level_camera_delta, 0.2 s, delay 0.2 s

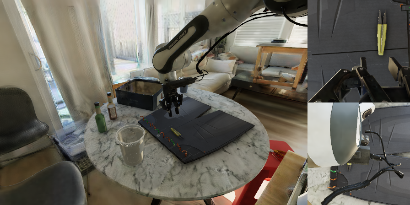R 93 410 673, 16 96 -23, -85 2 -52, 42. Camera 515, -1 45 89, 100 3 0

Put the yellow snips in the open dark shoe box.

R475507510497503501501
